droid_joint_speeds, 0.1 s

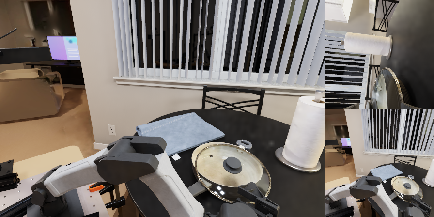R joints -49 150 92 51 -53 77, 495 -325 104, 100 7 -6, -5 -15 -99, 73. Camera 53 -509 563, 52 76 -40, 83 -56 -1

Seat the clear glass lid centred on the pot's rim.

[0.07, -0.03, -0.06, 0.04, 0.07, 0.04, 0.00]
